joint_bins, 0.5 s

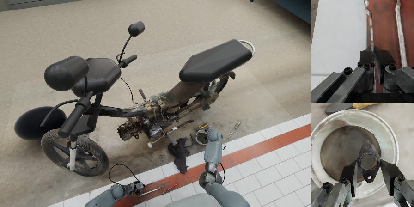R joints -37 81 72 49 -57 -38 -37, 508 -542 96, 33 -21 -92, -10 -98 18, 34. L joints 27 -39 71 -80 -26 -8 18, 264 117 87, 5 -64 -77, -100 -8 0, 5. Camera 112 74 1493, 53 -14 -83, -26 -96 0

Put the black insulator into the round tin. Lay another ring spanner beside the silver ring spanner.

145 118 143 80 125 150 152 0 131 118 128 138 128 126 125 0
